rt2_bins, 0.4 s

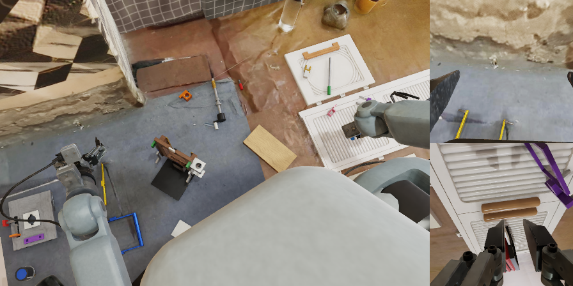R 146 -677 119, 0 -56 -83, 98 -18 13, 21. L 551 220 253, 82 -10 -56, -14 -99 -3, 101. Camera 98 18 1202, 25 -15 -96, -52 -85 0

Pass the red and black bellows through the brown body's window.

0 120 108 121 110 144 140 204 128 128 128 128 128 128 0
